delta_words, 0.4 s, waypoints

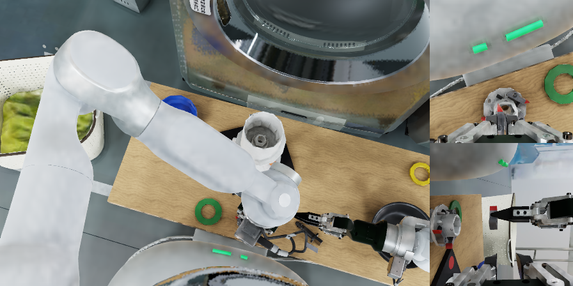R 191 1000 163, -95 16 27, -15 -99 4, 21. L 92 1024 150, 0 100 0, -83 0 55, 7. Camera 1264, 0 95 32, 100 0 0

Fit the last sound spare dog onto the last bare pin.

R right 28 up 13 away 22 tipnear 5 tipright 16 open 1 L down 24 near 7 cw 15 close 7
